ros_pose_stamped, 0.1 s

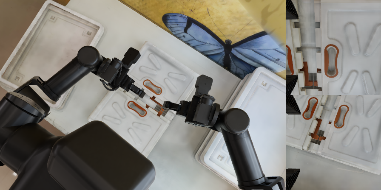R 321 -84 204, -2 22 -98, 25 -94 -22, 105. L 309 130 123, 9 -30 -95, -2 -95 30, 105. Camera 147 -29 1157, 16 10 -98, 55 -83 0
right_pose: {position: {x: 0.3214, y: -0.0843, z: 0.2036}, orientation: {x: -0.986, y: -0.125, z: -0.006, w: 0.111}}
right_gripper: {position: 0.1050}
left_pose: {position: {x: 0.3089, y: 0.1302, z: 0.1225}, orientation: {x: 0.988, y: -0.005, z: 0.047, w: 0.150}}
left_gripper: {position: 0.1052}

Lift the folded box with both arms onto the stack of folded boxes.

right_pose: {position: {x: 0.3213, y: -0.0736, z: 0.1876}, orientation: {x: -0.988, y: -0.106, z: 0.005, w: 0.112}}
left_pose: {position: {x: 0.3141, y: 0.1529, z: 0.1245}, orientation: {x: 0.981, y: -0.001, z: 0.038, w: 0.190}}
